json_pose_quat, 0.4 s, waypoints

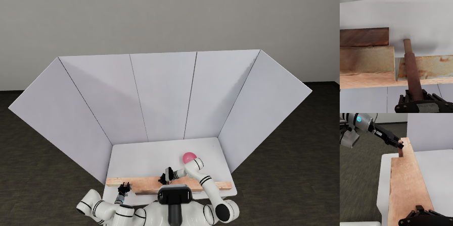R 281 93 157, 1 72 -70, 100 -2 0, 0. L 259 364 186, 82 -2 -57, 3 100 1, 30. Camera -77 34 1421, 66 -4 -75, -5 -100 1
{"right": {"position": [0.281, 0.093, 0.157], "rotation": [0.273, -0.659, -0.644, -0.278], "gripper": 0.000}, "left": {"position": [0.259, 0.364, 0.186], "rotation": [0.466, 0.016, 0.885, -0.004], "gripper": 0.030}}

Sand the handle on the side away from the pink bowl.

{"right": {"position": [0.280, 0.091, 0.154], "rotation": [0.269, -0.661, -0.645, -0.274]}, "left": {"position": [0.255, 0.341, 0.184], "rotation": [0.465, 0.011, 0.885, -0.006], "gripper": 0.000}}
